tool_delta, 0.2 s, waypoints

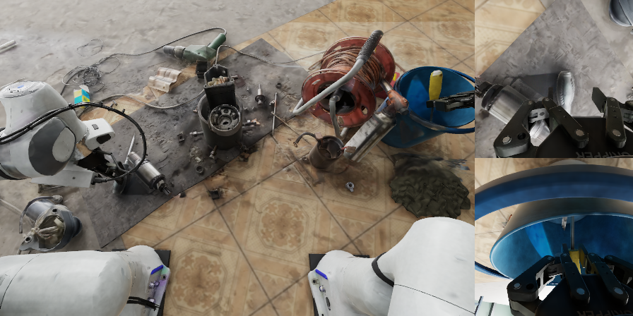R 579 545 401, -17 84 52, -94 1 -33, 21. L -400 643 195, -2 98 -21, -100 0 9, 64. Camera 705, -1 92 38, 100 1 0

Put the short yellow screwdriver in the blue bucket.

R492497501500494501479 L501500505500500502500
